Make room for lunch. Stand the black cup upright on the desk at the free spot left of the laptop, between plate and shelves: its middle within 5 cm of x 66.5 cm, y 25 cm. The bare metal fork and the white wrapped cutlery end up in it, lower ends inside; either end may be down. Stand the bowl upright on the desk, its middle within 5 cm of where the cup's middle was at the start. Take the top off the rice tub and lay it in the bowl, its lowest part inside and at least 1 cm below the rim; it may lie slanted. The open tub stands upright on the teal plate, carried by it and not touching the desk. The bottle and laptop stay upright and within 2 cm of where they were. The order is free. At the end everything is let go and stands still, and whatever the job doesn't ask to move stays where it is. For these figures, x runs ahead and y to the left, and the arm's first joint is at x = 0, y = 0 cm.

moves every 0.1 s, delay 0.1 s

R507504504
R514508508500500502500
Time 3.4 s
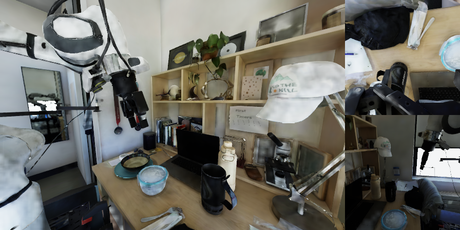C507 R476523339527596500437518575089e351469285

R532518517500500504491
R547526525500500506491
R562533534500500508486
R573537540500501510493
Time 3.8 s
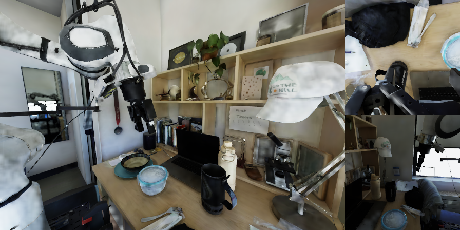C507 R482529342525597500436517575078e359464289

R579540544500501511487
R583541545500501512493
R585541545499500511487
R586540544499499511493
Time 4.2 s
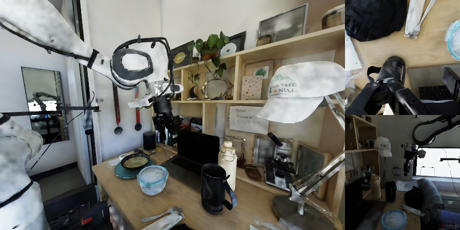C507 R501541354516599501436510576063e384453303

R585539543499499510487
R583538542499498509493
R574533537499498508491
R564527533499498507500
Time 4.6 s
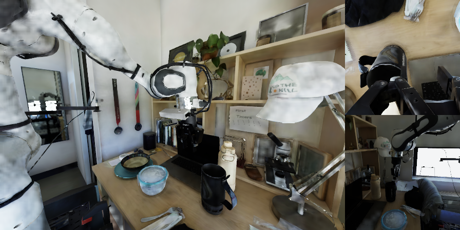C507 R523553365507600501436504576049e411453321

R547518524499498506500
R534509517499498505500
R520501509500499504500
R511496504500499503500
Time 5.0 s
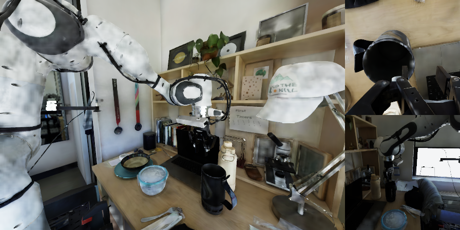C507 R536561373503600499435502576046e426460333

R505494500501499503500
R502493499501499503500
R501494499501499503500
R501495499501499503500
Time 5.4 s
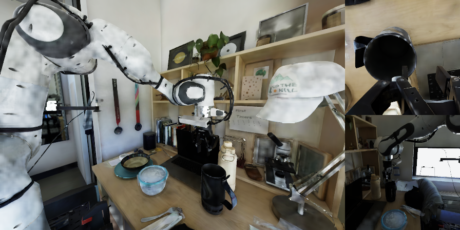C507 R538561373502600499435502576046e428461334

R501497500
hold
hold
hold
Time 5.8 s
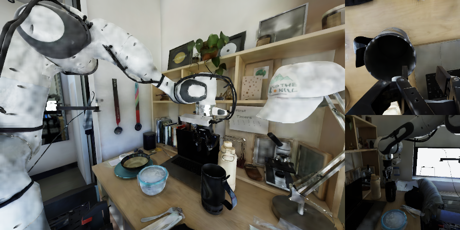C507 R538560373500600500435500576046e429462334

hold
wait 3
R500508500
R501517501
R502532501
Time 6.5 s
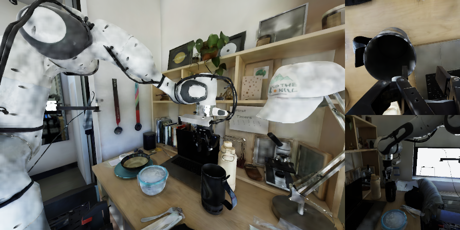C507 R538561373499600500434500576046e430462335

R504544501
R505549501
R504550501
R502540502
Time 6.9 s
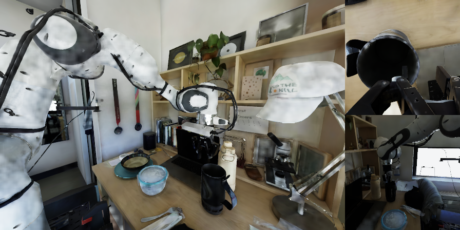C507 R539572373497600499435499576046e433465337

R501530502501499497500
R500516503501499497500
R499507503502499497500
R499502503502500497500
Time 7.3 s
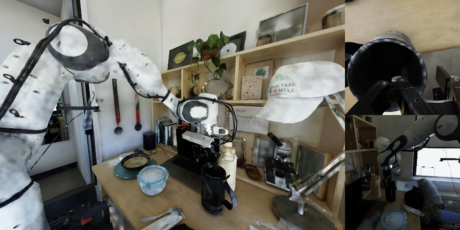C507 R539581373497600498434500575046e436468340

R499501502502500497500
R499501502502500497500
R498501502502500497500
R497501502
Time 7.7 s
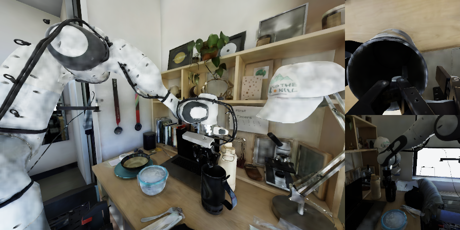C507 R540581373499600499434500575046e436468339

R496499501
R496497500
R497497499
R498497499
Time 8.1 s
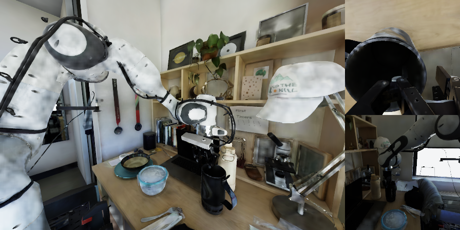C507 R539582374500600500434500575046e436467339

hold
hold
hold
R501502500
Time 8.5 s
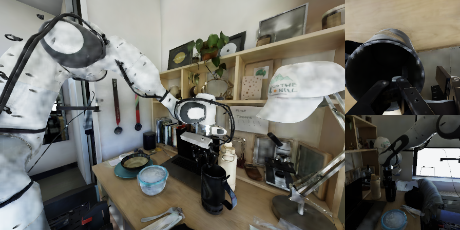C507 R539581374500600500434500575046e435466338

R502502500
R502502500499500500460
R502501500499500500460
R502501500499500500460
R502501500499500500468
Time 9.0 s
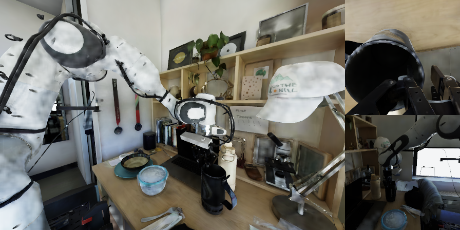C507 R539581374500600500434500575026e435466338

R502501500499500500479
R502501500499500500489
R501502500499500500492
R501502500499500500492
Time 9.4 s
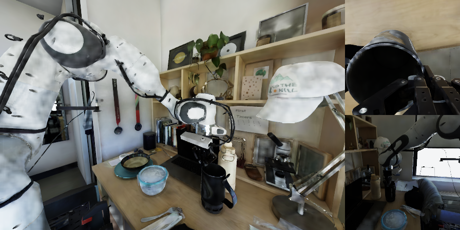C507 R539581374500600500434500575008e435466338

R501502500499500500492
R501502500
R501502500
R502502500
R502502500
R502502500
R501502500
hold
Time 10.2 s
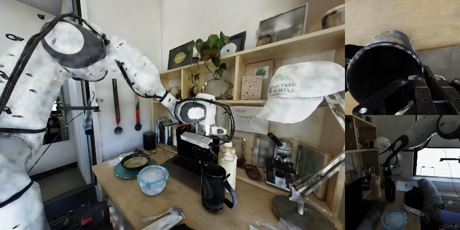C507 R539581374500600500434500575008e435467338

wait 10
R499492500
R498483501
R493462507
R488441513
R476428530
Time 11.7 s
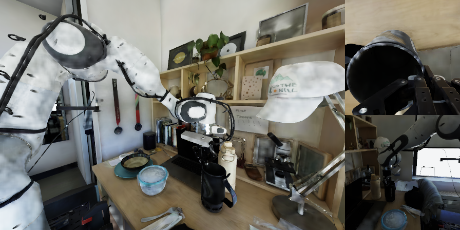C507 R539579375500600499434501575008e434466339

R464421543
R453427555
R446436561
R443450563501498500492
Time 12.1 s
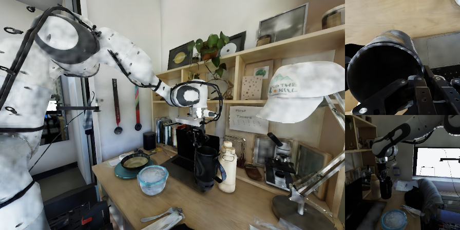C507 R532562389500600499434501575008e428463339

R443460563
R444471563501496501492
R445477563500494501492
R446481563500493500492
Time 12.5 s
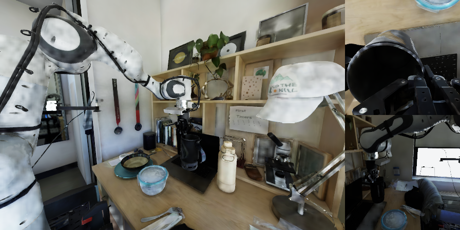C507 R515554412500600500432500573008e422461341

R447483564500493500492
R448484566500493500492
R450486567500493500492
R452486568500493500492
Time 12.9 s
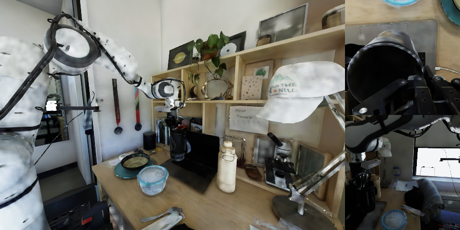C507 R498553433500600500426500568008e419462346

R453486568499493500492
R453489569499494500492
R454492570499495500492
R456500568500496500492
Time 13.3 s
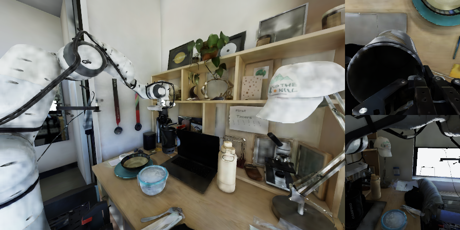C507 R482554455500600500422500562008e418466355

R459506566
R466509556
R472508548
R482502534
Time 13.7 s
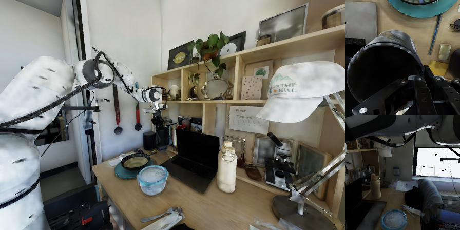C507 R468560474500600500420500560008e418474366

R489495524
R495488512
R498483505
R499481501
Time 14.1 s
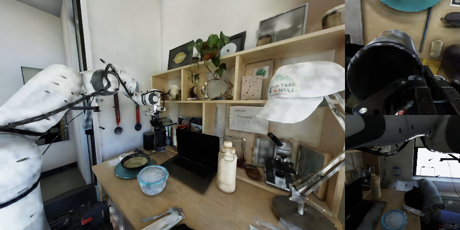C507 R465565482500600500420500561008e419480372

R498480499
R498481498
R498482498
R498485498
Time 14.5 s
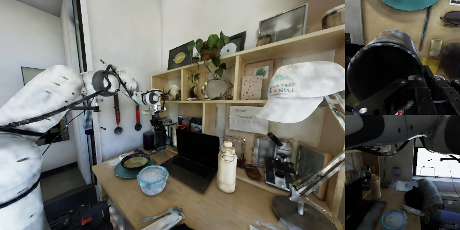C507 R465563483500600500420500561008e419480373

R497489497
R498493497
R498496496
R499498497
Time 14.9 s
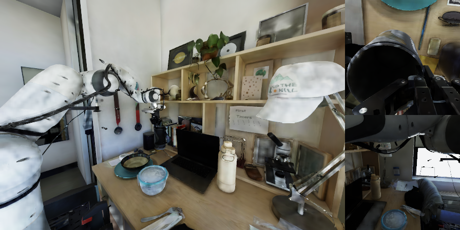C507 R465560483500600500420500560008e419480372

R499500497
R499501498
R499502498
R499502498
R499501498
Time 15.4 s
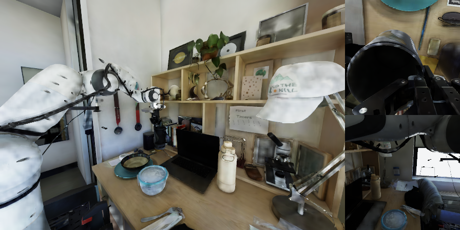C507 R464560482500600500420500560008e418480372

hold
hold
hold
hold
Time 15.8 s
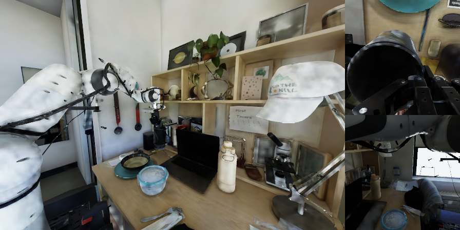C507 R464560482500600499420500560008e418479372

hold
R501501502
R501501502
R501508502
R501516502
R501531502
R501543503
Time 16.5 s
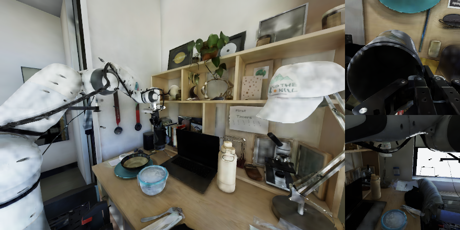C507 R464562481500600499420500560008e418479372

R502546503
R503546504
R504537505
R504529505
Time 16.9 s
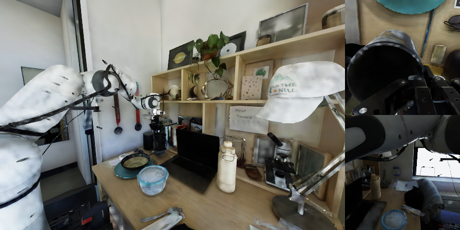C507 R463574481500600499420500560008e419481373

R504521505
R504516505
R505510505
R505507505
